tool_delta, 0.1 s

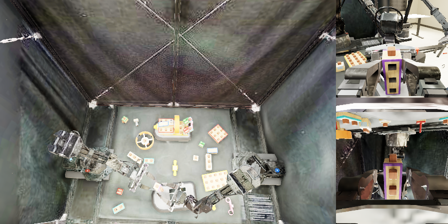R -39 1097 75, -90 8 42, -43 -2 -90, 52. L -67 1037 88, 89 8 -44, -44 1 -90, 32. Camera 1228, 0 90 44, 100 0 0

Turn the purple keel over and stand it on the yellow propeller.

R507500507500501498501 L500500500500500500468
